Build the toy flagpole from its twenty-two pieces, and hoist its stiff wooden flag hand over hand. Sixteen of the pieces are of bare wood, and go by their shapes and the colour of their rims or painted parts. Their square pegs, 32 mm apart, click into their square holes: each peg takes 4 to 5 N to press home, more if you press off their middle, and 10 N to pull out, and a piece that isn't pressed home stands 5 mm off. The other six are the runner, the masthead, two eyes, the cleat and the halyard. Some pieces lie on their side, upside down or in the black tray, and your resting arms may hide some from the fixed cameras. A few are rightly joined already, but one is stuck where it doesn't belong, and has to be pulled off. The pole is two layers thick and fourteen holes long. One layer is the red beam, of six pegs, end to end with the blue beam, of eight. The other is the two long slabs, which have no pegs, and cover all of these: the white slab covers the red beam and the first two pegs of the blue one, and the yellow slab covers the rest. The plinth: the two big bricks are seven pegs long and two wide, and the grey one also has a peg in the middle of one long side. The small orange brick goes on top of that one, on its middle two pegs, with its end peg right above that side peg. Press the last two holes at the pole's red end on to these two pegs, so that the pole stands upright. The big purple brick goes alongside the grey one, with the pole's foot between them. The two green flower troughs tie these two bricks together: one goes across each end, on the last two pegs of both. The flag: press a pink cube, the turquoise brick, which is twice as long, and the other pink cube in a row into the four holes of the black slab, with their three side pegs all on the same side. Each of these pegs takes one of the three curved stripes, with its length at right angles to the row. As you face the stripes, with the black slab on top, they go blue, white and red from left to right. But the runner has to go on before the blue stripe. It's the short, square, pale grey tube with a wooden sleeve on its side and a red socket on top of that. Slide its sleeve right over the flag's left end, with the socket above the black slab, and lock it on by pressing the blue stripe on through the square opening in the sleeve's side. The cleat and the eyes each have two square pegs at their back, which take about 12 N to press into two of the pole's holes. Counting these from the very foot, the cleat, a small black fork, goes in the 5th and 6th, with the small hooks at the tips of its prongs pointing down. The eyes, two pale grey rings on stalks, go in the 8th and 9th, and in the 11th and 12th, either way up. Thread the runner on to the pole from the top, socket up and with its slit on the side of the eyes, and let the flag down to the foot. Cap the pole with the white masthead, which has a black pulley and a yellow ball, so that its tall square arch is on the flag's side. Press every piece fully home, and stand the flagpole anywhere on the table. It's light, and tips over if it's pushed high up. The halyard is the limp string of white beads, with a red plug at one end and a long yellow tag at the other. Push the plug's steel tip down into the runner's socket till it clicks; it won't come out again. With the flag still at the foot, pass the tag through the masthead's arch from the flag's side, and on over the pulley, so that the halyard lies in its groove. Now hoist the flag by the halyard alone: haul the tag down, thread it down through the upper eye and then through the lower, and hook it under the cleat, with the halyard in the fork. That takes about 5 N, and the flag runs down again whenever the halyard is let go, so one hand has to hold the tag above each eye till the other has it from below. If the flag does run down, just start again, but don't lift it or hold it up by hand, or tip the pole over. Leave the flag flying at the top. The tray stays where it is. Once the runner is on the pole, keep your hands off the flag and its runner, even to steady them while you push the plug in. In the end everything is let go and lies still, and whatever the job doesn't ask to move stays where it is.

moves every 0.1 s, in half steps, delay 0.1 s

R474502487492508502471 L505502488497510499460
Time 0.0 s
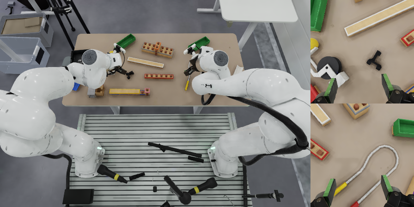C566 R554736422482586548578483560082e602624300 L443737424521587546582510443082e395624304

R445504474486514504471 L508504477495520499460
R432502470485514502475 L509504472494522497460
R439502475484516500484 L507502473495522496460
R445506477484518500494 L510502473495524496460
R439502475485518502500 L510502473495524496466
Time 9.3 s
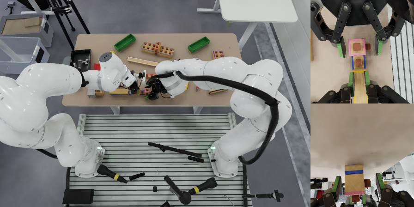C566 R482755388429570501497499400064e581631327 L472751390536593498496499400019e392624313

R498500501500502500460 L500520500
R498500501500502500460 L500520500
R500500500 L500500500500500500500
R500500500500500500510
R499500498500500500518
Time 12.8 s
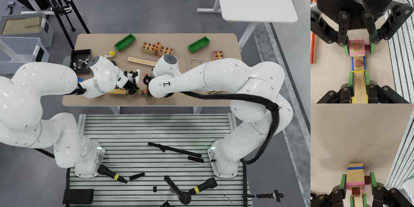C566 R485754389465594499498499400043e581630324 L472751390554584498497499400019e387625315

L497516499
L497516499
L497516499
L497516499
R499496498 L497516499
R499490498 L497516499
R499484498 L497516499
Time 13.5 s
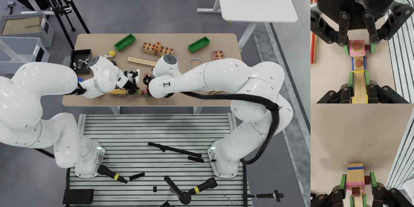C566 R485754389465594500497499400043e581630324 L472751390554584498497499400019e387625315

R499478498 L497516499
R499474498 L496516500
R496470500 L493516500
R498472501 L493516500
R502476503 L493516500
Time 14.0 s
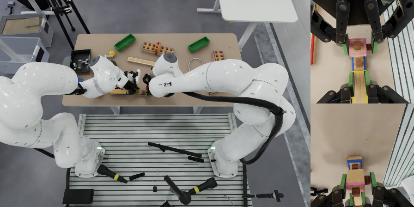C566 R485750388465594500498499400043e583629321 L472751390554584497496499400019e387625315

R505476504 L493516500
R504488502 L493516500
R504500502 L493516500
R504502502 L493508500
R503500505 L493502500
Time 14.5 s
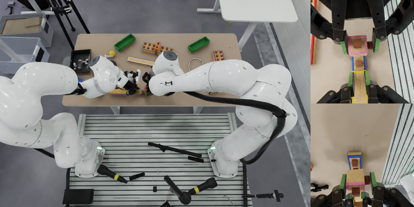C566 R485747388465594500498499400043e584628320 L472751390554584497496499400019e387625315

R503500505 L493496500
R503500505 L495490499
R502500503 L497484499
R502500503 L500482500
L500490500
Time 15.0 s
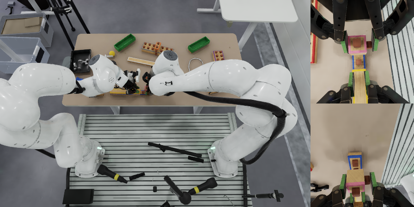C566 R485747388465594500498499400043e584628320 L472749390552585498497499400019e385625313

L500494500
hold
hold
hold
hold
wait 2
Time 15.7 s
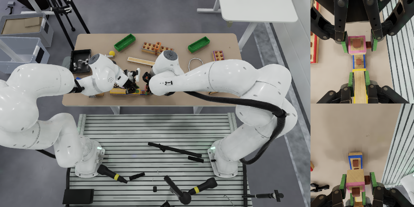C566 R485747388465594500498499400043e584628319 L472748390552585498497499400019e384625312

hold
R530500496 L498486513501502506534
R560502493 L495472528503504512534
R580500490500498500490 L493462539502504515532
R551496489 L494478526502502511524
R545498490 L508498534504502514516
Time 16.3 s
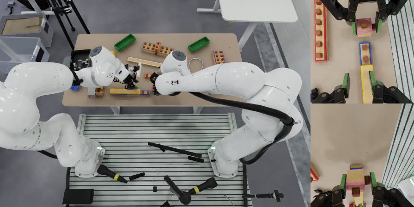C566 R498747387466594499499499400043e589626314 L470741396545589498494501400046e388625312

R558502492 L524510549505504520507
R577502490501498502490 L532512567505506525500
R552498490 L523506544501504518500
R547498489 L517504541503504517500
R557502490 L519502549504506519500
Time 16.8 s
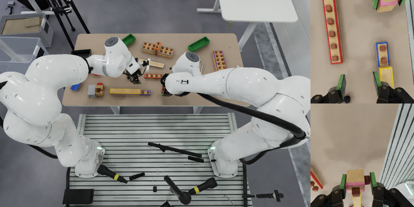C566 R510747386466594499500499400043e594625307 L476743407531595500490503401053e401625318

R577502490 L528508565505506525500
R552498490 L524508546501504518500
R548498491499498503490 L521504541503504517500
R557500490 L519502549502506520500
R577502490 L528506565502506524500
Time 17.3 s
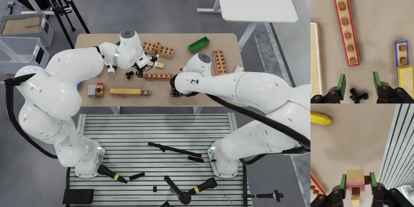C566 R525748384465594499501499400043e599624300 L481744419514599502484504401053e414629325

R550498490 L527508547501504518500
R545500490500498500490 L522504543503504517500
R558502492 L521502548502506520500
R578502491500498500490 L530504564502506524500
R552498490 L526508545501504518500
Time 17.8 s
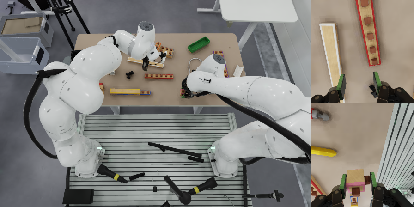C566 R542749383465594498502499400043e605625292 L487745432495600504479503402053e429637333

R548500491 L522504543500504516500
R558502492 L520500551499506519500
R577502490501498502490 L531504565501508525500
R552498490 L528510544501506518500
R548500491 L515502517e509522520
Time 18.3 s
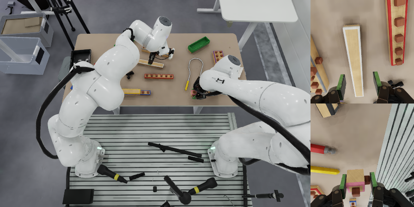C566 R557749381464593498503499400043e609627284 L493747445477597505474499403053e443651342

R555502491 L500494500e489494504
R567502491500498500490 L499496498
R552500490 L504504495
R531512494 L505506497
R520522495 L504504500
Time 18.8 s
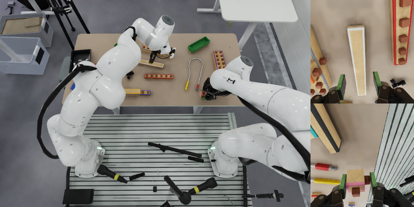C566 R571749379465594498504499400043e610628279 L493746446476597505474499403053e444653345

R516526495e488496511 L503504501
R512520500e487496510 L504502500
R509514499 L504502500
R507514500 L504502500
R506514499 L504502500
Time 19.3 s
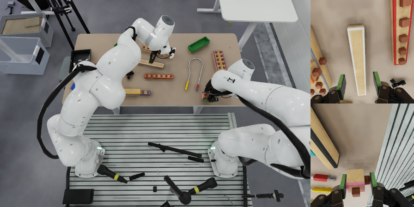C566 R574754379465594498504499400043e608627281 L493746446476597505474499403053e444653345

R507512500 L504502500
R506512499 L503502501
R504508500
R502506499
hold
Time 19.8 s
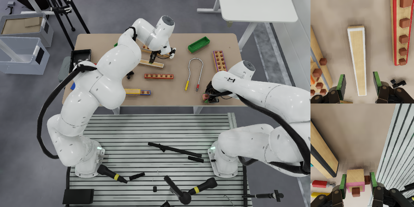C566 R576757378465594498504499400043e608627283 L493747447476597506473499404053e444654345

hold
hold
R500504500
R500510500
R500512500
R498512501
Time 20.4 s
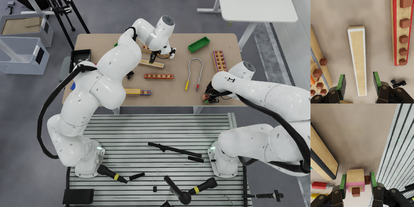C566 R576758378465594498504499400043e608627284 L493747447476597506473499404053e444654345

R497510499
R500500500
hold
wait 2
R500500500500500500518 L494500501496500486500
R500500500500500500518 L488500503492500470500
